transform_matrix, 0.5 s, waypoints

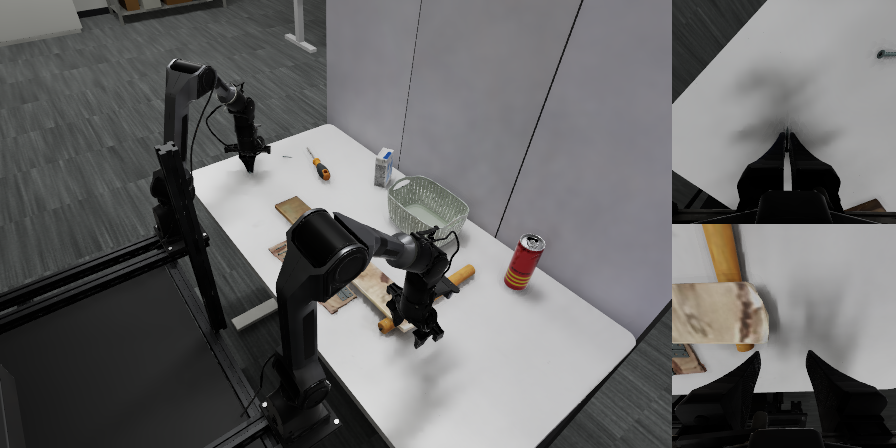R 259 -306 72, -1 1 -100, -1 -100 -1, 56. L 288 484 20, -1 -1 -100, 80 -60 0, 4. Camera -171 -643 840, 43 61 -67, 82 -58 1
right matrix: 1.000 -0.012 -0.008 0.259 -0.012 -1.000 0.005 -0.306 -0.008 -0.005 -1.000 0.072; gripper: 0.056
left matrix: 0.597 0.802 -0.010 0.288 0.802 -0.597 -0.008 0.484 -0.013 -0.003 -1.000 0.020; gripper: 0.004

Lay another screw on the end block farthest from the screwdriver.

right matrix: 1.000 -0.012 -0.007 0.259 -0.012 -1.000 0.005 -0.307 -0.007 -0.005 -1.000 0.073
left matrix: 0.600 0.800 -0.010 0.292 0.800 -0.600 -0.001 0.482 -0.006 -0.007 -1.000 0.065; gripper: 0.000
